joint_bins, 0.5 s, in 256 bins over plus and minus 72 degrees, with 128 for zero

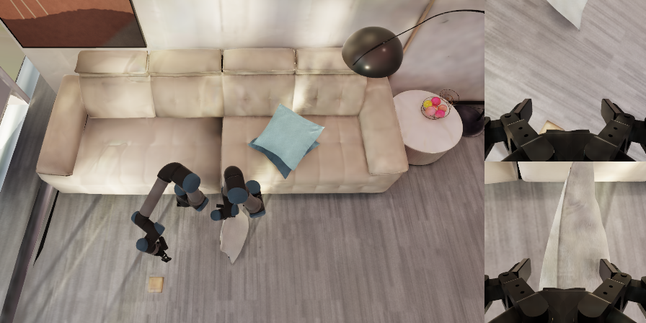R joints -79 -71 154 -154 -105 110, -110 -66 348, 30 -26 -92, -15 -96 22, 85. L joints -37 -87 118 -109 -73 -160, -446 329 559, 0 -36 -93, -86 -48 19, 85. Camera -914 -184 2895, 44 0 -90, 0 -100 0

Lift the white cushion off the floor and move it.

124 123 131 118 148 129 255 153 132 128 128 128 116 255
